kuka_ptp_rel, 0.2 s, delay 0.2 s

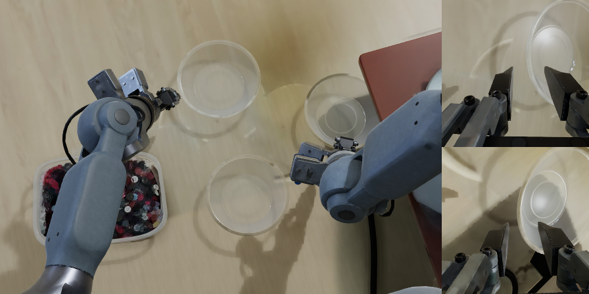R joints 17 66 -122 98 98 -22 48, 394 -246 92, 40 -23 -88, 77 -44 47, 30. L joints 33 -74 11 -60 -88 39 -28, 586 39 98, 35 -39 -85, 13 -88 46, 31. Camera 110 79 1428, 26 -8 -96, -29 -96 0

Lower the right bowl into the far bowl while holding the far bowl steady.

R: PTP_REL {A1 0.01, A2 0.01, A3 0.02, A4 -0.02, A5 0.01, A6 0.00, A7 0.06}
R: GRIP(30.7)
L: PTP_REL {A1 -2.26, A2 0.19, A3 3.36, A4 2.20, A5 -2.73, A6 -1.12, A7 0.63}
L: GRIP(30.1)
